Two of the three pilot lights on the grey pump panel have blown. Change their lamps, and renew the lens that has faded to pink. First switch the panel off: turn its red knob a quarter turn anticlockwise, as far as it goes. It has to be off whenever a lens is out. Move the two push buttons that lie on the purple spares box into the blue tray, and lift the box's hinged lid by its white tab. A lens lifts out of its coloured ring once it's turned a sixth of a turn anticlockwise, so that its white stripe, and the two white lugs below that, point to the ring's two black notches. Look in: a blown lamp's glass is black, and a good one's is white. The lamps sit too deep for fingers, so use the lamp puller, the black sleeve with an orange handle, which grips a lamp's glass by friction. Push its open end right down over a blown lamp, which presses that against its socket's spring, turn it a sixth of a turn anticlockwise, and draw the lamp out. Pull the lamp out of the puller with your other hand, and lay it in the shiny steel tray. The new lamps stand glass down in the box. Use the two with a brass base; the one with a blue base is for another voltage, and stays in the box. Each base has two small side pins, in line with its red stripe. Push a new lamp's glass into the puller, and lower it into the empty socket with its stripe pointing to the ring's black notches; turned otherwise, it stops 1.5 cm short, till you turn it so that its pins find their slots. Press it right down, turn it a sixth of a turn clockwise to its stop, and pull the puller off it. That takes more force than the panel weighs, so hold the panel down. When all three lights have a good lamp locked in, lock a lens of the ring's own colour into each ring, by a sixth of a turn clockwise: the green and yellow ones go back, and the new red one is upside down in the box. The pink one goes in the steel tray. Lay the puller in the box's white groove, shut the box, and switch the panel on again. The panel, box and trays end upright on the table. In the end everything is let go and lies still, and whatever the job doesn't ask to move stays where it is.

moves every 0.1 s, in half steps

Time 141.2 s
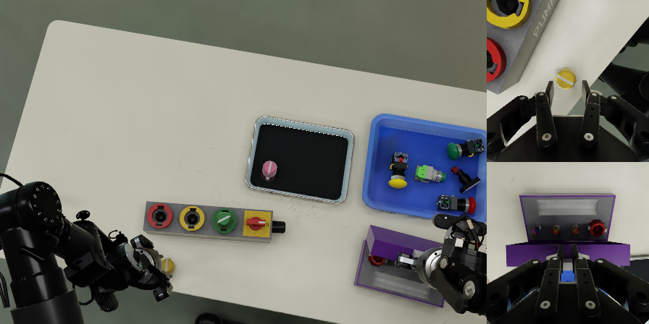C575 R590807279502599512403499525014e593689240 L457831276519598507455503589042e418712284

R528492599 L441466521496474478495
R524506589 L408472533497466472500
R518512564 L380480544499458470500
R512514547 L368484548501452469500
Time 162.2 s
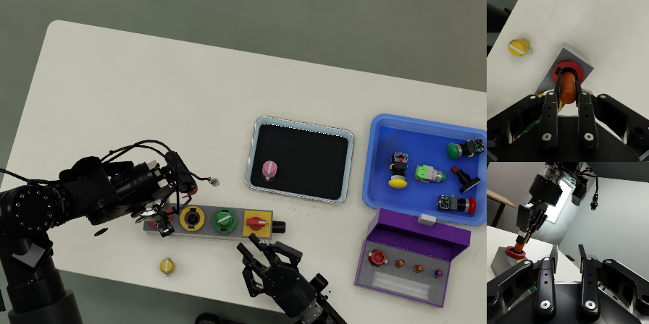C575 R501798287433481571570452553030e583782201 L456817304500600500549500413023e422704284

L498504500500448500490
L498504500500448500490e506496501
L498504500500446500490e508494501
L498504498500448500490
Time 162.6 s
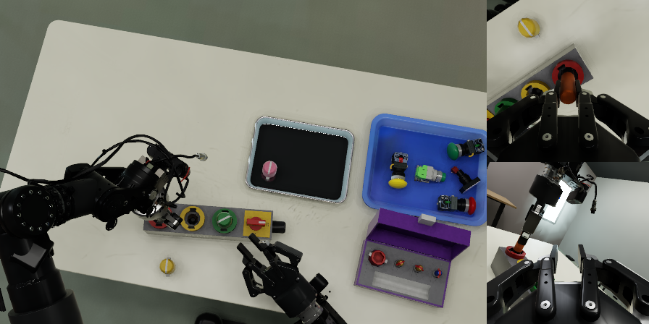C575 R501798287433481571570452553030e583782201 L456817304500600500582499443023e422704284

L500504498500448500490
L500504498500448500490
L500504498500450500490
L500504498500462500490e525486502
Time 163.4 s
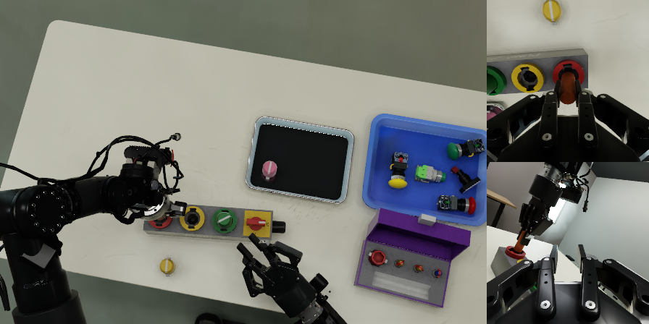C575 R501798287433481571570452553030e583782201 L456817304500600500599500485023e426700283

L500448498
L500420500
L500408502e507426458
L511416502498496490490e504434457
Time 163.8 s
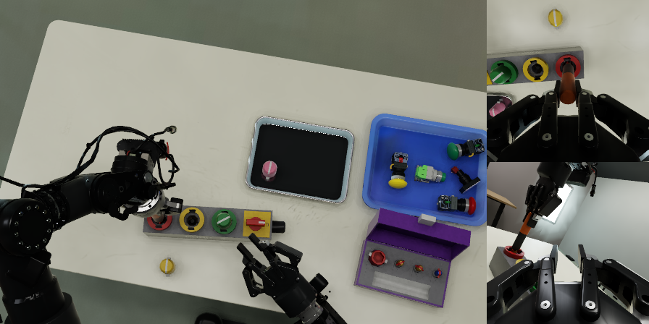C575 R501798287433481571570452553030e583782201 L456802303501600498599498486023e424690278

L521426502497496482490
L542434495492488465490
L559434489485482452490
L567438486480482447490e447506479
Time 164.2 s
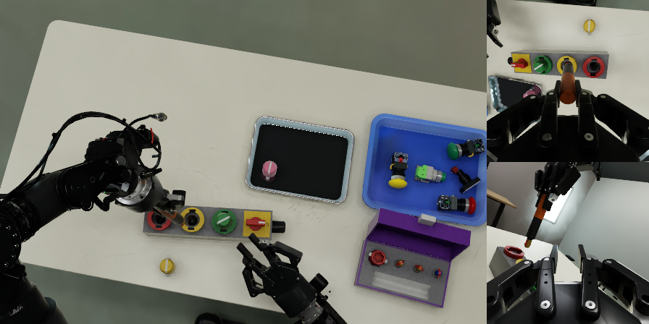C575 R501798287433481571570452553030e583782201 L466789301528596491596471495023e417686272

L571444485480480445490e451518488
L566456482479482451490
L566464480478486455490
L550482483482490469490
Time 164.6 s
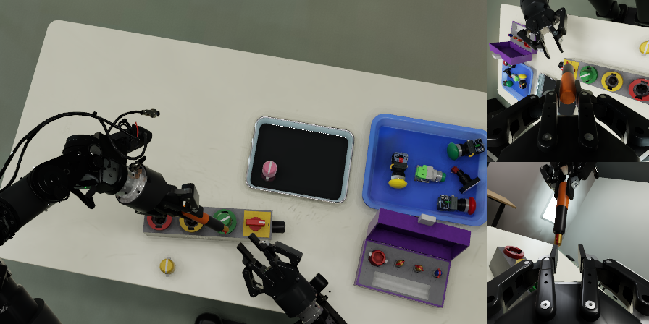C575 R501798287433481571570452553030e583782201 L480780297559579483581442512023e410690271

L534496486488494480490
L517500493494496489490
L506500497
hold
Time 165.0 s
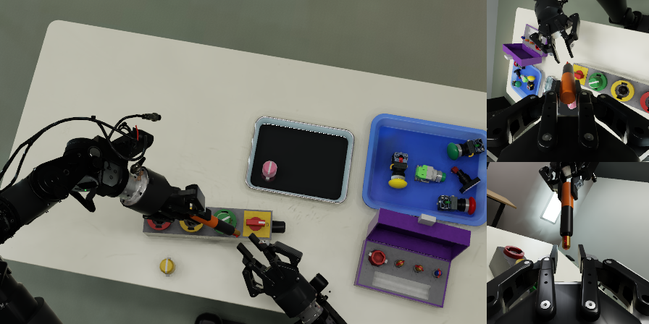C575 R501798287433481571570452553030e582782201 L483780296565574481576437516023e409692272

hold
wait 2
R484496515498502500500
R468494528496504501500
R472490525
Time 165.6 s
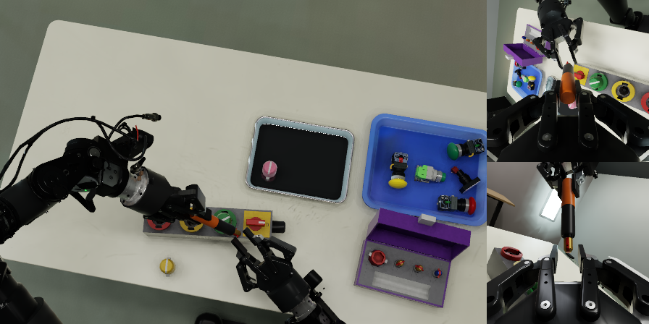C575 R497797291434482573571453553030e580783203 L483780296565574481576437516023e409692272

R482492515
R493498507500500500469
R498498502500500500469
R500500500500500500483
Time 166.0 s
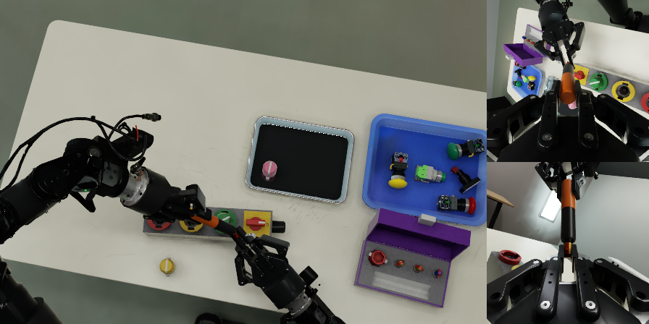C575 R496797292434482573571453552013e579784204 L483780296565574481576437516023e409692272

R500500500500500500488
R500500500500500500488
R500500500500500500488
R509512496 L489488504
R519522494 L479476506
R532540498493504495490 L482484511
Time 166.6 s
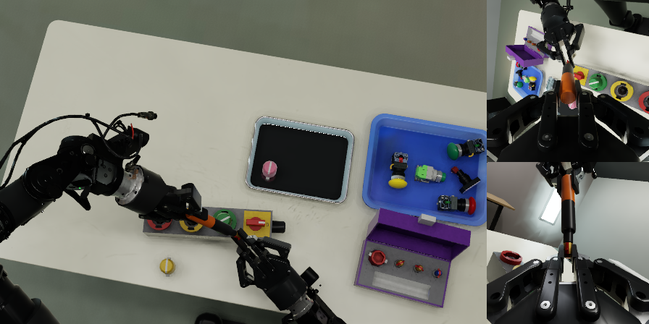C575 R498799291434482573571453553013e580784204 L481777296565573481576437516023e408692271

R536544500488506492490 L492494510
R545540514480506489490 Le490510500
R561544532471508485490 Le488510500
R571540554462510478490
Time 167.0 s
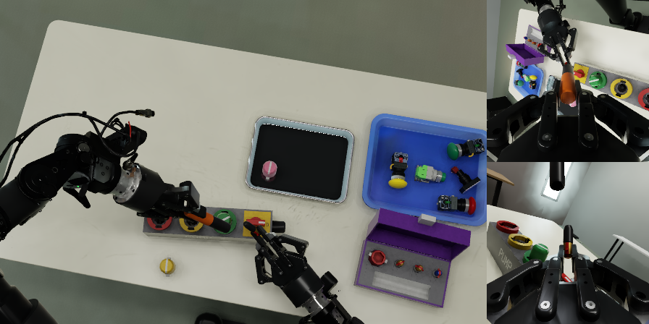C575 R508809296437503578570458558013e585781203 L481777296565573481576437516023e406693270

R573534568455512476490
R566522573455514476490
R560518575455516474490
R554514576457518473490
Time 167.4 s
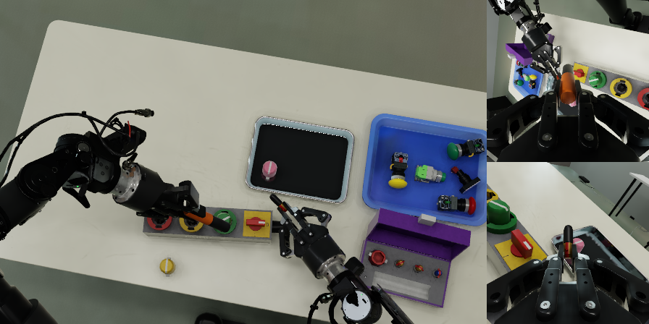C575 R523818310452544576570467563013e591776212 L480777296565574481576437516023e406693270

R551512580457518475490
R540510574464516480490
R535506569470516481490 Le490512500
R528514556472514483490e501442608 Le488512500
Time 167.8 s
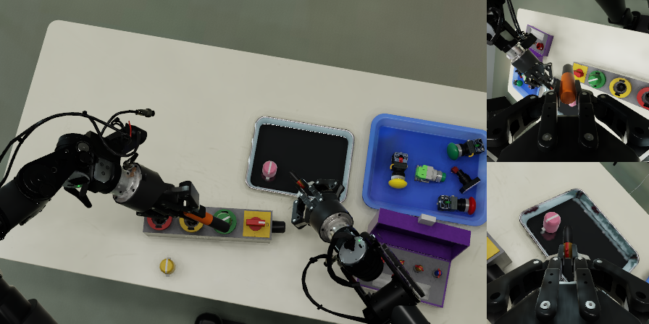C575 R531823322469570564574476563013e588772231 L480777296565574481576437516023e405693270

R524512555479512485490e515408617
R544526561478512478490
R547530569477514476490
R525536548483512483490
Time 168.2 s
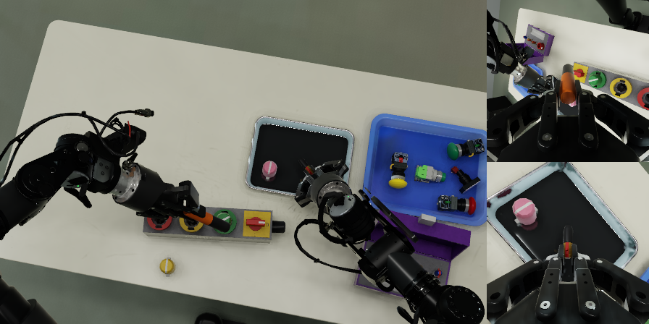C575 R538831332484584552577478560013e585758251 L480777296565574481576437516023e405694270

R512536532489508486490
R499542508493504495490e464488527
R497538505e477492516
R503520504500500498514
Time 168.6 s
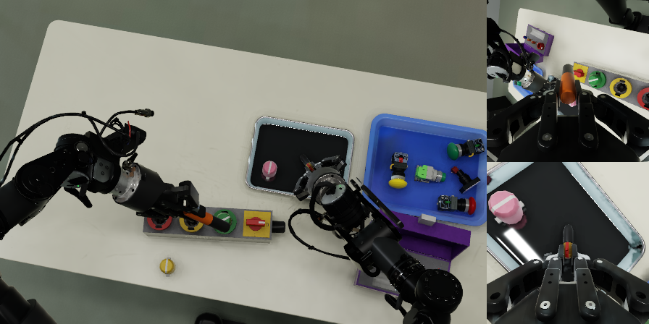C575 R539839334489587549578477559013e579755256 L480777296565574481576437516023e405694270

R500504500500500498513 Le492510501
R496498503500498500510 Le492510501
hold
hold
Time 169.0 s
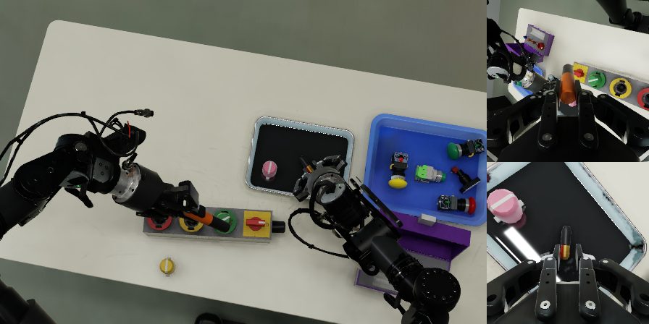C575 R539839334489587548577477559024e578755257 L480777297565573481576437516023e404695270

hold
hold
R503474485500500500505
R507448472500500500505
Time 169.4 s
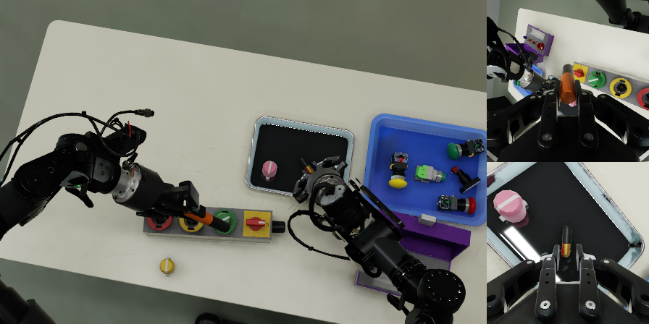C575 R539836332489587548577477559027e581752256 L480777296565574481576437516023e404695270

R520422452499490492500
R531408435495482485500
R554400427495470474500
R567400423495462470500
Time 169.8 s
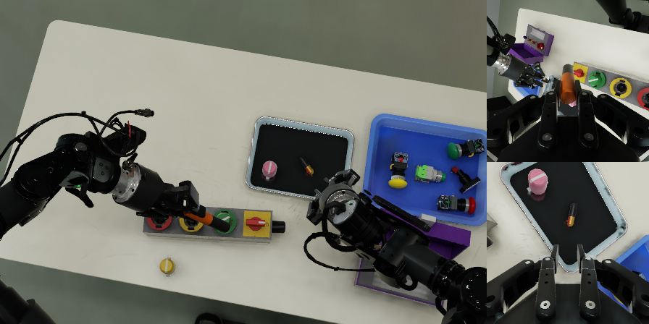C575 R545819317492591542563472572029e592731255 L480777296565574481576437516023e404695270

R575420418490456467500
R575434421488450466500
R574454426486448466500 Le492510501
R571466430484448468500e490404469 Le492510499
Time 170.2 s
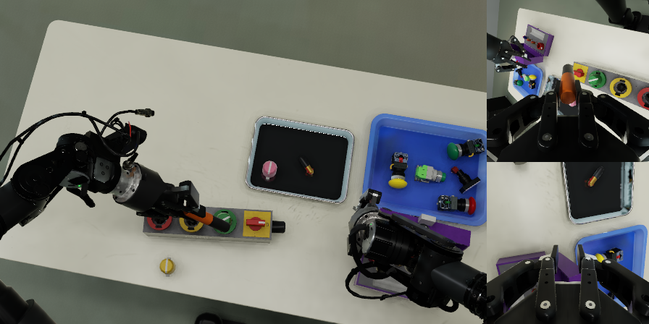C575 R560809299501595530524471593029e596708249 L480777297565574481576437516023e403696270

R569482433481450473500e480418477
R570490439481448473500
R574514438477448476500
R576534436476448478500
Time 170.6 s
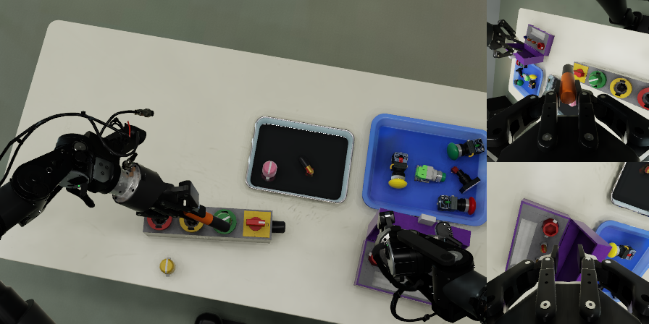C575 R575810285509598517480485597029e593697247 L480777297565574481576437516023e403696270

R570562447478456482500
R558584461481466487500e477536543
R536578475486478492500e476542545
R522562488491488494500
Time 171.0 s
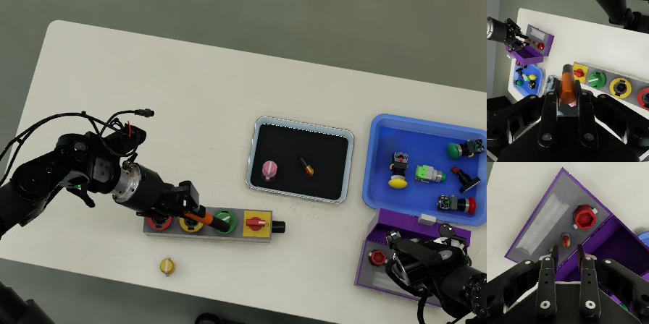C575 R584824279515598509458498591029e590702252 L480777296565574481576437516023e403696270

R508532497495494497500
R503512495
hold
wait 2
R507522503 L510492488499504492490
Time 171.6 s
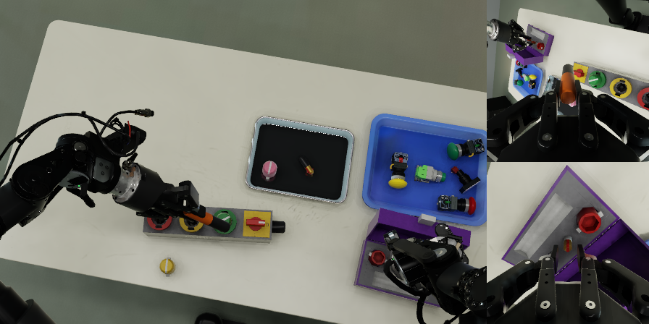C575 R585828279515598508457499590029e589706255 L481776296566573481575436516023e402697270

R509542504 L518484478499506484490
R506536499 L528478462497508470490
R502520498 L536474453497508460490
R500508500500500500471 L538478449494508456490
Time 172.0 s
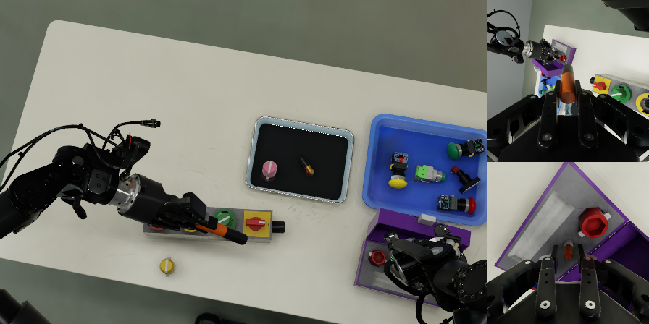C575 R586833279516598508457500590022e589710257 L488771289580556476559420511023e398703269

R498502500500500500471 L537480447494508454490
R498500500500500500484 L537484447494506456490
R498500500500500500487 L535486447495504460490
R500500500500500500487 L527492457497504472490
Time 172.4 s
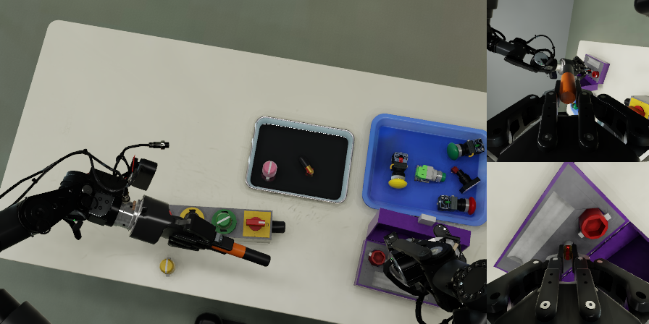C575 R586833280516598508457500590013e589710257 L495767280591531472535407510023e394712269

R500500500500500500487 L521496468497504482490
R500480500 L513498481496502491490
R500458500 L504500491
R498448502503500506490 L501500496
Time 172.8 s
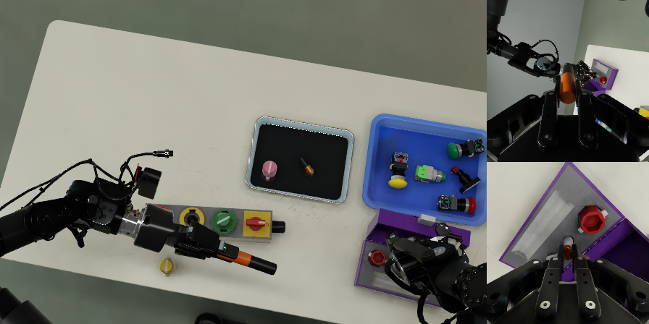C575 R586828279515599508456499590013e590706254 L497767277593524471528405512023e394715270

R498450502506500509490
R482446499512500522490
R463442497519498535490
R446434491525500546490
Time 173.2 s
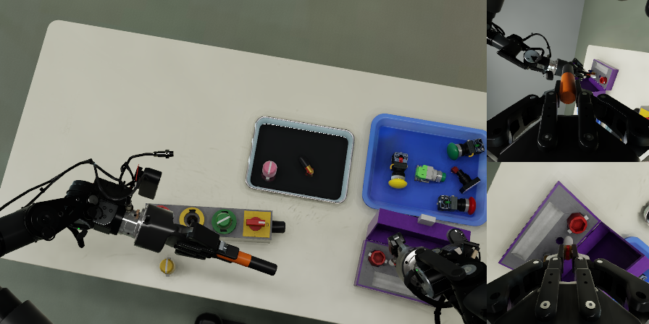C575 R580817279495598518456482588013e598699242 L497766277593523471528405512023e394715270

R433430488528500554490
R429432488528500556490
R431436488526500556490
R431440488526500556490
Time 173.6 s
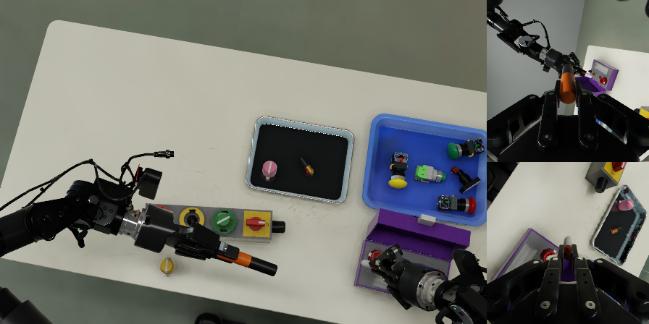C575 R564804276457583535468449580013e609699222 L497766276593523471528405511023e394715270

R433442488527500558490
R434446483523498559490
R438448483522498557490
R438452481520496553490
